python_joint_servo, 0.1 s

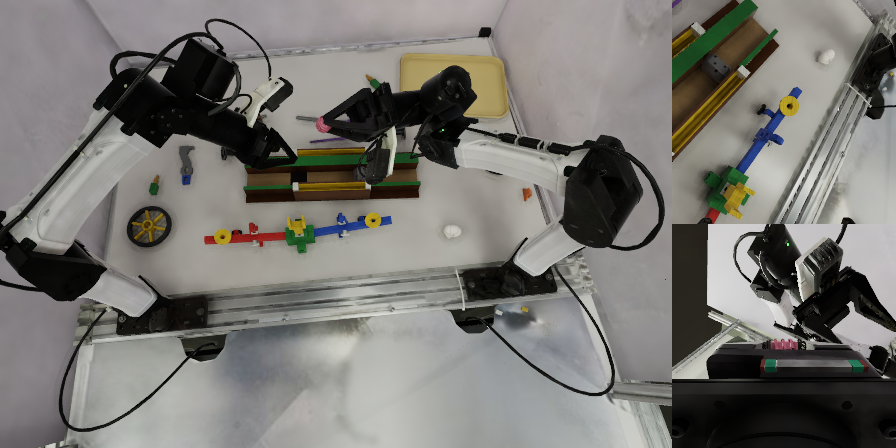R joints 43 92 64 56 -59 -88, 206 -10 405, -26 94 23, 30 31 -90, 25. L joints -46 93 105 -69 28 -6, 212 73 322, 1 -67 -74, -75 -50 44, 55. Camera -145 5 885, 36 -2 -93, -9 -100 -2
right.servo_j([0.754, 1.611, 1.111, 0.975, -1.037, -1.538])
right.gripper.move(0.025)
left.servo_j([-0.797, 1.616, 1.825, -1.198, 0.490, -0.102])
left.gripper.move(0.055)

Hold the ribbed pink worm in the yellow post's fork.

right.gripper.move(0.019)
left.servo_j([-0.763, 1.542, 1.822, -1.106, 0.582, 0.105])
